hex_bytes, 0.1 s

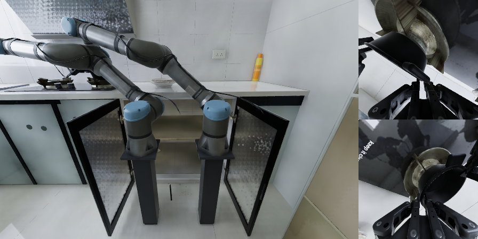R -560 27 1058, -2 83 55, -72 -39 57, 13. L -706 22 1099, 18 41 90, -85 52 -7, 14. Camera 146, 0 38 93, 100 1 0

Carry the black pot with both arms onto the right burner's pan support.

7EB8037EB800800800F7D800800800800800800F7B
